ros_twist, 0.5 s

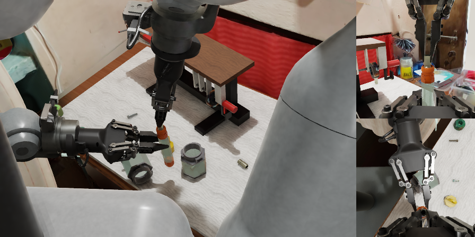R 382 -43 218, 0 26 -97, 100 0 0, 11. L 381 -41 157, 15 -97 -20, -99 -15 0, 20. Camera -123 -199 736, 69 16 -70, 12 -99 -12

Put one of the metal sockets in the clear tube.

right_twist: {linear: {x: 0.000, y: -0.001, z: -0.005}, angular: {x: 0.00, y: 0.00, z: 0.00}}
right_gripper: {position: 0.000}
left_twist: {linear: {x: -0.001, y: 0.000, z: 0.000}, angular: {x: 0.00, y: 0.00, z: 0.00}}
left_gripper: {position: 0.007}
